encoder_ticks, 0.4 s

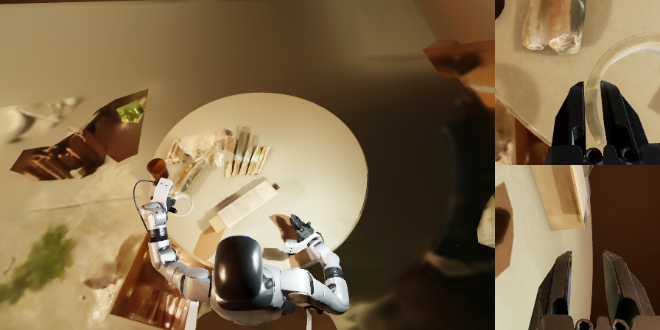R joints 10 -42 6 4 -45 -34 -8, 287 -180 98, 84 52 -15, 22 -8 97, 24. L joints -37 52 6 17 7 64 -63, 362 299 124, 63 -20 -75, -30 -95 0, 12. Camera -164 -21 1171, 55 1 -83, -1 -100 -2
2156,1565,2114,2097,1537,1662,1958,24,1622,2640,2113,2237,2126,2775,1329,12

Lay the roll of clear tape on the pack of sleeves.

2156,1565,2114,2097,1537,1662,1958,24,1593,2556,2054,2092,2139,2917,1365,0
